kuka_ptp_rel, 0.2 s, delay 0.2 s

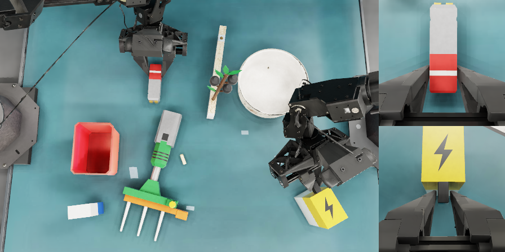R joints 2 1 42 42 76 -139, -136 -247 104, -63 -33 -70, -48 88 2, 15. L joints 33 32 2 155 -78 -45, 138 92 25, -54 5 -84, 4 100 3, 28. Camera -158 7 791, 20 0 -98, 1 -100 0

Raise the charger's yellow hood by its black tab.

R: GRIP(4.2)
L: GRIP(15.3)
